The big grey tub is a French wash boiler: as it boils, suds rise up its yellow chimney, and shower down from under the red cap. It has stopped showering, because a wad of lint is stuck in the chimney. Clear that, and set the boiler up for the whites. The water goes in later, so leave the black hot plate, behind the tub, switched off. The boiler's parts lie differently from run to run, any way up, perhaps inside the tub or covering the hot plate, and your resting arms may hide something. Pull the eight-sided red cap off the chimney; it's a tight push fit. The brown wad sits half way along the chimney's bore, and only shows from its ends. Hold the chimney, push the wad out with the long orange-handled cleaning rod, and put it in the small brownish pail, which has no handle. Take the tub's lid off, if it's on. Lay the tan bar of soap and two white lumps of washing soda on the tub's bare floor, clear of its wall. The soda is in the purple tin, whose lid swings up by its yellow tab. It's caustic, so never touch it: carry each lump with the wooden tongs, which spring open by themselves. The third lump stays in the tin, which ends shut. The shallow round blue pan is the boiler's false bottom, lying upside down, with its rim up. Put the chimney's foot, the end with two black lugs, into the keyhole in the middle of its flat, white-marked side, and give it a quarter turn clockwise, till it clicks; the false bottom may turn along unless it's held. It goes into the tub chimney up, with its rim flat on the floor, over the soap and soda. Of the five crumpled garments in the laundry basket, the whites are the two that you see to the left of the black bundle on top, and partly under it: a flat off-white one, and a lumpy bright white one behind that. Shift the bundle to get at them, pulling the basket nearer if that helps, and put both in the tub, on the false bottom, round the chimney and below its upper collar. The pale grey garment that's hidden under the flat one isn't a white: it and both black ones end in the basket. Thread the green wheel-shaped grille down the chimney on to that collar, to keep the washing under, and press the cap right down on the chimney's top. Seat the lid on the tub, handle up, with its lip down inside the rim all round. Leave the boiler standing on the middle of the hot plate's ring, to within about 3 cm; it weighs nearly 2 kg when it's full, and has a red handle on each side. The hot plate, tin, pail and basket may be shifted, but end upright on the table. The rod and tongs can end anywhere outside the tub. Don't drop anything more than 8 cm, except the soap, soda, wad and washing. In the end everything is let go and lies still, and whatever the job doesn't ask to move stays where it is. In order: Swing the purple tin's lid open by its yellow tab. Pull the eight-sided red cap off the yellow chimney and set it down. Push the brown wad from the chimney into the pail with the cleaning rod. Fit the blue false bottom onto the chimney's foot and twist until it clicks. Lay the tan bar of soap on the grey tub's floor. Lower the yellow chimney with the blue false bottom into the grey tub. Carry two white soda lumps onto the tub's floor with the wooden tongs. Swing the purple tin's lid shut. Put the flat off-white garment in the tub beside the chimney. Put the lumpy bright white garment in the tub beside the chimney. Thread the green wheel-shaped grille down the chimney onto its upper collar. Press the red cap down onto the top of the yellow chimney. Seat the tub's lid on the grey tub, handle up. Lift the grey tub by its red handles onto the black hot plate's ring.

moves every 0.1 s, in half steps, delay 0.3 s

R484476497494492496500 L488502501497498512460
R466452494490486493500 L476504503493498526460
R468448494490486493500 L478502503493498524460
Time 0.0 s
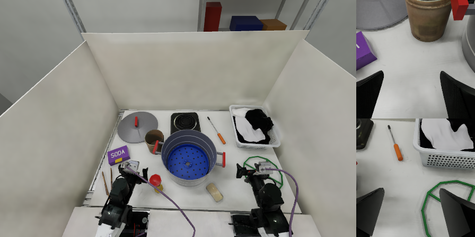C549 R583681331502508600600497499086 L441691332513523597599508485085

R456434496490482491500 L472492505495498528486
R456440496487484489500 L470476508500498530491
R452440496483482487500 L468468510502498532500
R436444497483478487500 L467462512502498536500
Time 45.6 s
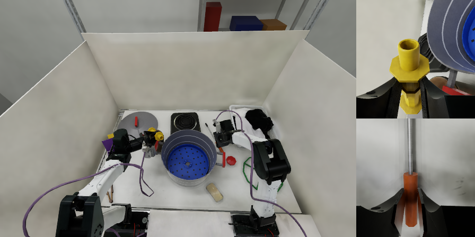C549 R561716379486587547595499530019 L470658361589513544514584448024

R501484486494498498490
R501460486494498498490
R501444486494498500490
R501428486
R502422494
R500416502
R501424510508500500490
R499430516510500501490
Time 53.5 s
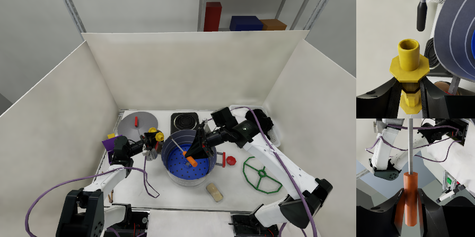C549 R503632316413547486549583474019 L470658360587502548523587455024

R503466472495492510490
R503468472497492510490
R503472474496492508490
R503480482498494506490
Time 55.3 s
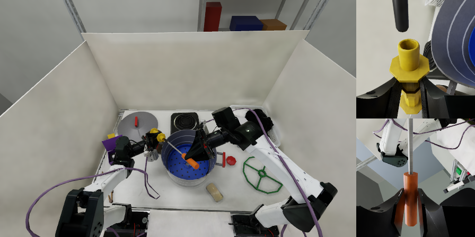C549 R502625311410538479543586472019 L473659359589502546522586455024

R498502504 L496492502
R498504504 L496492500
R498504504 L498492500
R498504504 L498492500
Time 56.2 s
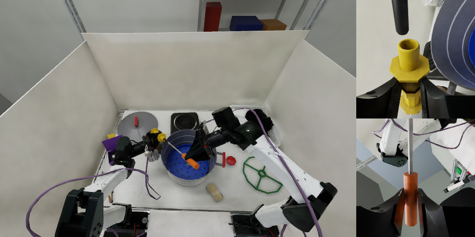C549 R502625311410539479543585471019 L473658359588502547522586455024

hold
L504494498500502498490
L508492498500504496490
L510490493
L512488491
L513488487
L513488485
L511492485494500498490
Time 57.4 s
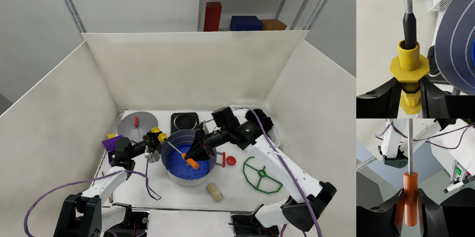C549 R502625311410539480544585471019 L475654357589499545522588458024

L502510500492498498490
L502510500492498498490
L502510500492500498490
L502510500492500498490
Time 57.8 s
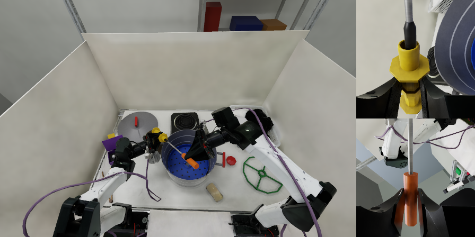C549 R502625311410539480543585472019 L476654356589499545522588458024

L502510500492500498490
L502508500
L500506500
hold
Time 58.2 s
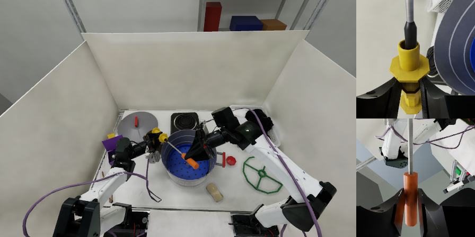C549 R502625311410539479544585472019 L476654356589500546523587456024

hold
hold
hold
R491508514
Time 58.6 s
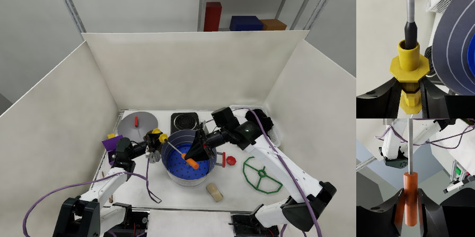C549 R502625311410539479544585471019 L476655356589500546523586455024

R479518529
R470530544
R459540560
R455542564
R457538562 L500496502
R461532558 L502494502
R463528556 L500492502
R463528556 L500490502
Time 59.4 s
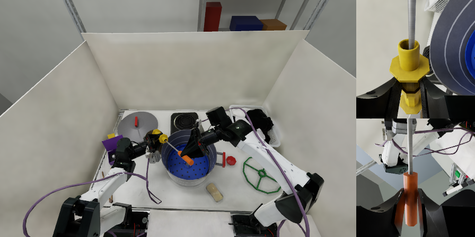C549 R498631317411539479544585471019 L476656356589501546523585453024

R463530556 L500490502
R461534558 L506486496506504500490
R461540560 L509486490506508500490
R461540560 L511486489506508500490
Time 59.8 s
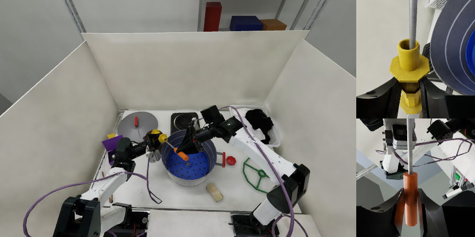C549 R494634323411539478544585470019 L475657357587502549524585453024

R466528550 L504488496506502500490
R474516539 L498490502
R478514535 L496492504
R480512531 L496494504
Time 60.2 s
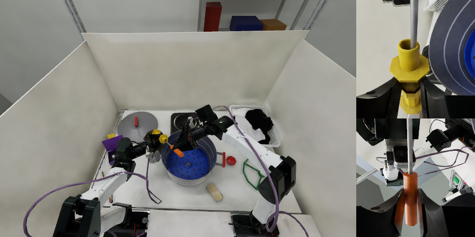C549 R490640329411539478545584470019 L476656356589501545523585453024

R480514531 L496496504
R479516529 L496498504
R479516529 L496500502
R481516529 L498500502
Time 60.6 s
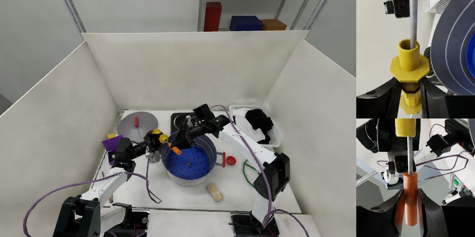C549 R488641332411539478544585471019 L476655356589500545523586454024

R481514529 L498502502
R485512525 L498502504
R487512519 L498504502
R489510517
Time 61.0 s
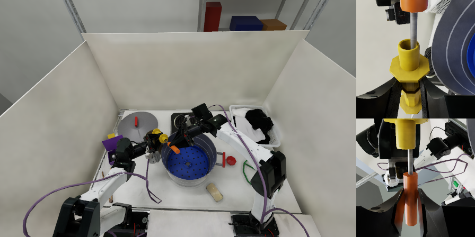C549 R486642334411539479544585471019 L476655356589500545523586455024

R491510514
R491510514
R491510514
R491508514
R495506510
R498500504
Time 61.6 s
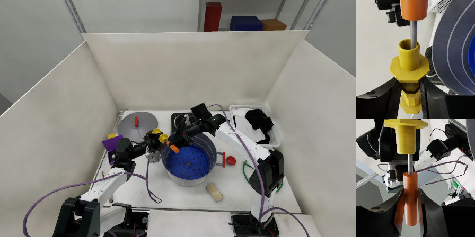C549 R485643336410539479544585471019 L476655356589500546523586455024

hold
hold
hold
R509488486
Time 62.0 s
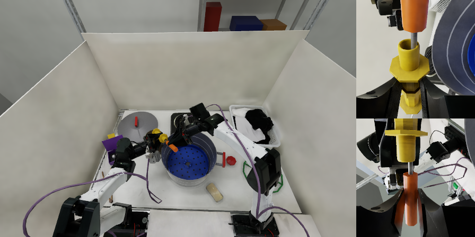C549 R484644337410539479544585471019 L476655356589500546523586455024

R519478471
R530468456
R539458442
R547450432
R546448430
R546450428
R546452428
R548452425
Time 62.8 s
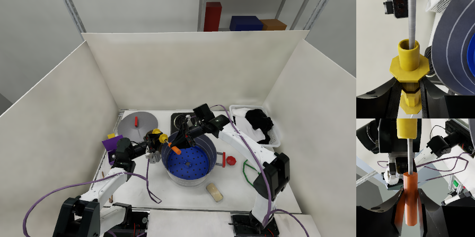C549 R488640331410539479544585472019 L476655356589500546523586455024

R552450421
R554448417
R556450415
R541464436
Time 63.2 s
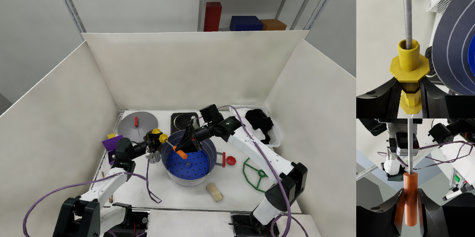C549 R494633323410539479544585471019 L476655356589500546523586455024

R541466436
R541466434
R537474442
R546484460500506494490
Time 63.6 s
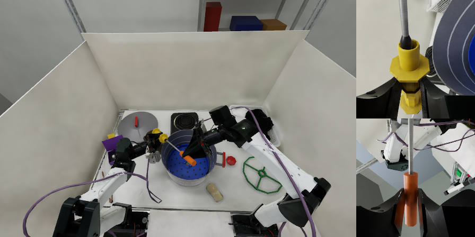C549 R501625313410539480543585471019 L476655356589500546523587456024

R549498479501512488490
R549526514501518478490
R548544540505520474490
R545552556509520472490
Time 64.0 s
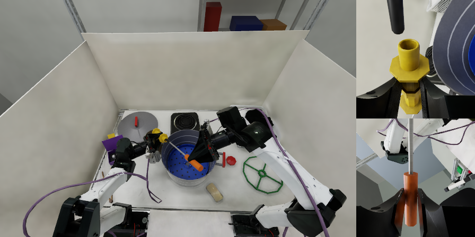C549 R506620307410539481543586472019 L476655356589500546523587456024

R532542540509512480490
R532548542509510478490 L491492510492496496490
R538548544511510475490 L481484519486492493490
R547552556513512473490 L471474527481488489490
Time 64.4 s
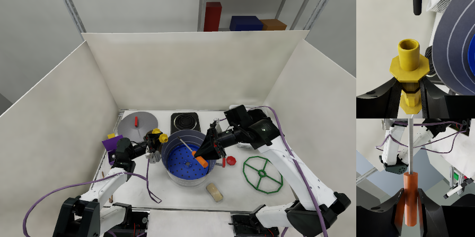C549 R512625314413549492548581467019 L476655356589500546523586455024

R540544546511510477490 L473468527487488489490
R544546542513506475490 L471460529485486487490
R548546542513504475490 L472462531481484485490
R557548551515506471490 L466458536479482483490
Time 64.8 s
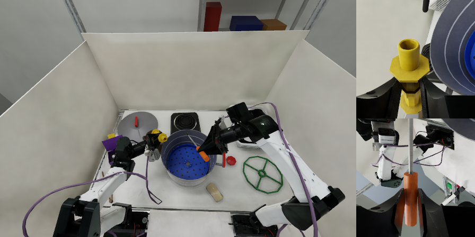C549 R517631323418558501554577466019 L474655357588501548526582450024

R548542542513504477490 L470462532483484487490
R548544538513502475490 L469466530481484485490
R552544537515500475490 L469468530479484485490
R560548547515500471490 L464464532477480483490
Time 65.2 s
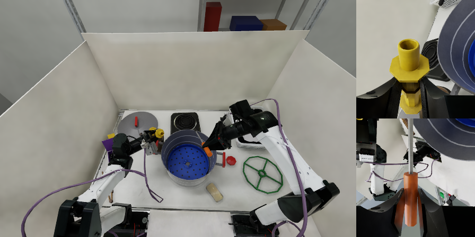C549 R524638331426566508560572466019 L471651361584501554534576445024

R550542540513500475490 L469466528483484485490
R550544540513498473490 L469472526481484485490
R550546538515496473490 L471474525479484483490
R561550549517496471490 L465468530477482481490
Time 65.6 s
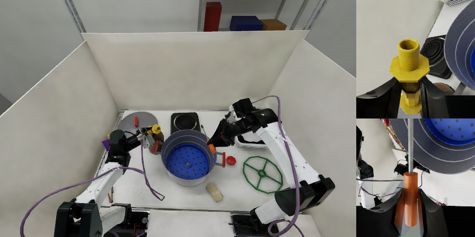C549 R531644338434573514567567468019 L467648364580501559543568441024

R550542540513496475490 L471468527483484485490
R548542546515496473490 L471472525481484485490
R547544550517494473490 L471476523479484483490
R553548559520494469490 L467474526477482481490
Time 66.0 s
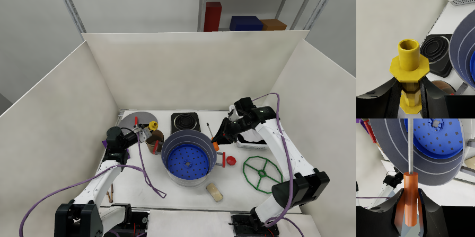C549 R538650345443580518574560470019 L463645367576502564552559437024

R545540552517494475490 L471474523483484483490
R543544556517496473490 L473476523481484483490
R541546560519496473490 L473476523481484483490
R546552568520496469490 L469472526479482481490
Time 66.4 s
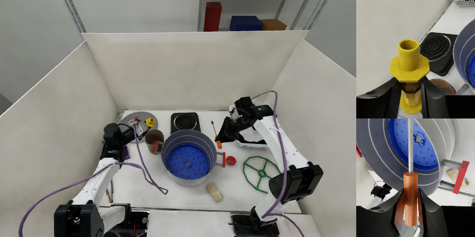C549 R545657352452585521581552473019 L460643369572503569560548436024

R539544556517496475490 L473474521483486485490
R537550558517498473490 L473474519483486483490
R535554560515498471490 L475476519481484483490
R536564568516500467490 L471474522479482481490
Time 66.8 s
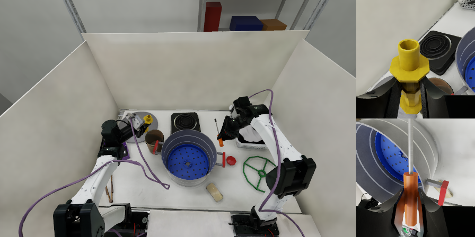C549 R550664359462589525587544476019 L457642371568506573567537435024

R529558555513500473490 L477474519483486485490
R525560555513502471490 L475476517483486483490
R525564555513502471490 L475480517481484481490
R523578559512504467490 L473478519479482479490
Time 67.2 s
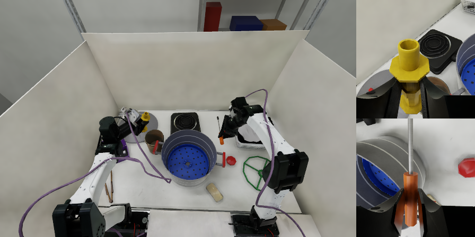C549 R554672367473591530591535477019 L454640373563508577573525437024

R514570545509502472490 L477476517485486483490
R508576542508504470490 L477474517485486483490
R504574542510506469490 L477476515485484483490
R504582548512510467490 L475474517481482481490
